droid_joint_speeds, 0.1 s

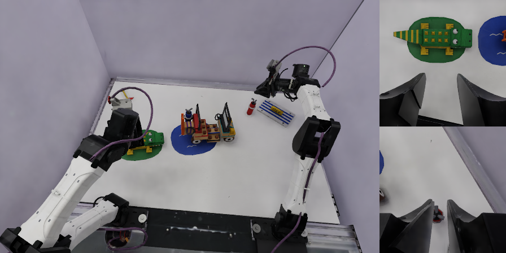R joints -7 138 130 -40 -58 -50, 583 -244 183, 45 80 -40, 89 -46 7, 18. L joints -23 51 58 -52 -25 -26, 235 271 239, 74 15 -65, 22 -97 4, 50. Camera -135 50 882, 56 2 -83, 7 -100 3

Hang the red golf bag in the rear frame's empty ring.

[-0.03, 0.16, 0.21, -0.18, -0.05, -0.17, 0.80, 0.00, 0.00, 0.00, 0.00, 0.00, 0.00, 0.45]
